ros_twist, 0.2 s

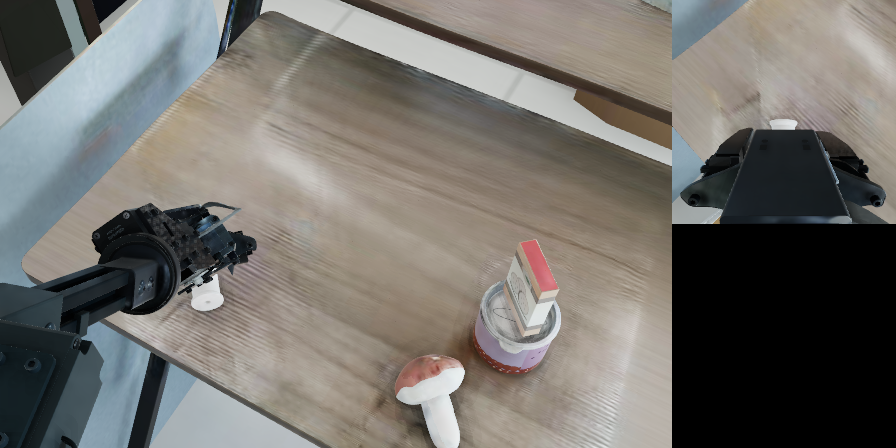R 263 120 61, 40 35 -85, 68 -74 1, 50. Camera 2 -165 625, 51 28 -81, 48 -88 0

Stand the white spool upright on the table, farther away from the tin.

twist: {linear: {x: 0.001, y: -0.005, z: -0.064}, angular: {x: -0.02, y: -0.02, z: 0.03}}
gripper: {position: 0.050}
